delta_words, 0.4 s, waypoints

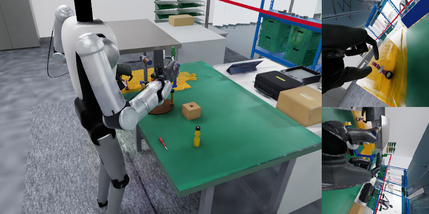R 12 443 1217, -39 -15 91, 89 -29 34, 30, tips 71 132 67, 40 132 143, 26 99 68, 2 107 72, -20 113 68. L -224 710 1541, 8 90 43, -99 11 -4, 23, tips 49 -126 86, 6 -129 146, -8 -97 68, -29 -99 69, -49 -97 67. Camera 768, 0 51 86, 100 0 0

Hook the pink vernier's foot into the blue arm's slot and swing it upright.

R right 0 open 4t499500499i500499500m500500500r500500500 L right 2 down 16 away 7 tipaway 0 close 2t500500500i500500500l500500500
